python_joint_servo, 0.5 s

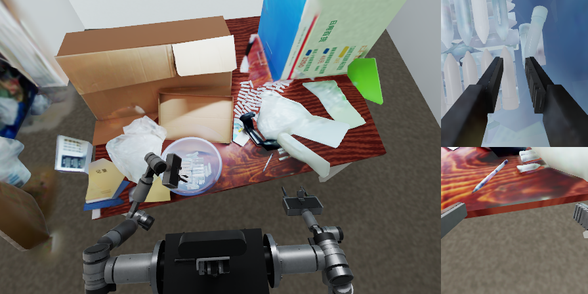R joints 64 -69 -69 -137 29 64 3, 316 -403 142, 78 0 -62, -1 -100 -1, 92. L joints -116 -95 120 -99 -31 112 52, 413 157 92, -3 -37 -93, -99 11 -1, 20. Camera 21 -17 1291, 43 -2 -90, -5 -100 0
right.servo_j([1.122, -1.208, -1.197, -2.392, 0.499, 1.110, 0.046])
right.gripper.move(0.092)
left.servo_j([-2.030, -1.665, 2.100, -1.734, -0.541, 1.950, 0.900])
left.gripper.move(0.020)

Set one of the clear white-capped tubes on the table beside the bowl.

right.servo_j([1.107, -1.210, -1.199, -2.392, 0.495, 1.094, 0.045])
left.servo_j([-2.003, -1.650, 2.102, -1.703, -0.525, 1.896, 0.932])
left.gripper.move(0.019)
